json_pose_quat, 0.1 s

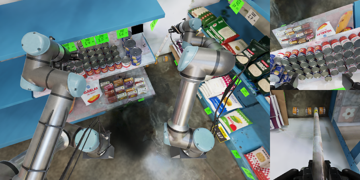R 858 -239 659, 61 30 -74, -35 93 9, 28. L 367 375 932, 47 1 -88, -3 100 0, 88. Camera -148 40 1589, 45 1 -89, 0 -100 -2
{"right": {"position": [0.858, -0.239, 0.659], "rotation": [0.347, -0.148, 0.920, 0.106], "gripper": 0.028}, "left": {"position": [0.367, 0.375, 0.932], "rotation": [0.245, -0.013, 0.969, 0.003], "gripper": 0.088}}

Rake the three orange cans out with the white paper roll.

{"right": {"position": [0.925, -0.187, 0.646], "rotation": [0.349, -0.153, 0.915, 0.132], "gripper": 0.000}}
